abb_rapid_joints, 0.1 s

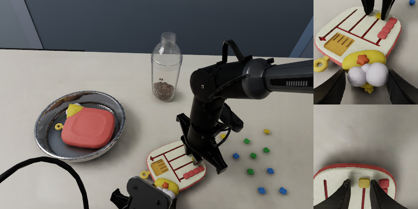R joints 40 113 -68 5 57 93, 270 -103 34, -3 0 -100, -87 -50 2, 22. L joints -83 120 -34 -64 -51 9, 171 -22 25, 73 -42 -54, -50 -87 0, 52. Camera 0 7 509, 68 -2 -73, 3 -100 4
T_ROB_R: MoveAbsJ [39.5,113.1,-68.0,4.7,57.0,92.8], vmax, fine, tool0;
T_ROB_R: g_MoveTo 22.4;
T_ROB_L: MoveAbsJ [-82.9,119.7,-33.9,-64.3,-51.0,9.1], vmax, fine, tool0;
T_ROB_L: g_MoveTo 52.1;

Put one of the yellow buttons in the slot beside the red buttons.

T_ROB_R: MoveAbsJ [37.9,112.6,-69.7,4.4,59.9,93.8], vmax, fine, tool0;
T_ROB_R: g_MoveTo 27.6;
T_ROB_L: MoveAbsJ [-82.8,119.6,-33.6,-64.5,-51.1,8.9], vmax, fine, tool0;
T_ROB_L: g_MoveTo 15.9;
